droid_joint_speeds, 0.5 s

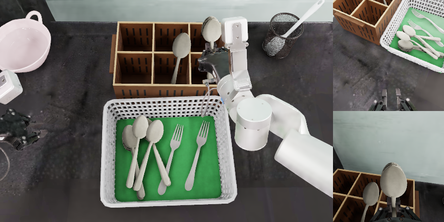R joints 58 36 -76 -91 77 10 -42, 622 -83 190, 90 21 -38, 23 -97 -1, 8. L joints -64 80 76 -99 -48 25 -43, 427 291 162, 34 -55 -76, -85 -52 0, 18. Camera 152 4 873, 41 2 -91, 2 -100 -1

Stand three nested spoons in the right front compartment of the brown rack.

[-0.08, -0.05, -0.06, 0.13, -0.08, -0.12, 0.06, 1.00, 0.00, 0.00, 0.00, 0.00, 0.00, 0.00, 0.00, 0.73]
